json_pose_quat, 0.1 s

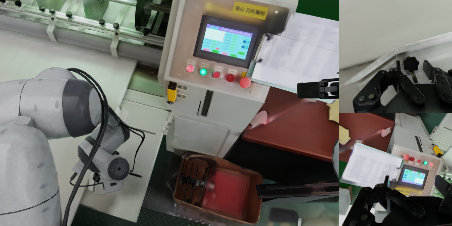R 349 -302 649, 47 -1 -88, -1 100 -1, 88. L 367 285 21, 26 36 -89, 81 -58 0, 49. Camera 110 16 1098, 41 -2 -91, -5 -100 0
{"right": {"position": [0.349, -0.302, 0.649], "rotation": [0.243, -0.006, 0.970, -0.004], "gripper": 0.088}, "left": {"position": [0.367, 0.285, 0.021], "rotation": [0.106, -0.866, -0.443, -0.203], "gripper": 0.049}}

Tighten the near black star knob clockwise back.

{"left": {"position": [0.367, 0.284, 0.022], "rotation": [0.120, -0.832, -0.505, -0.196]}}
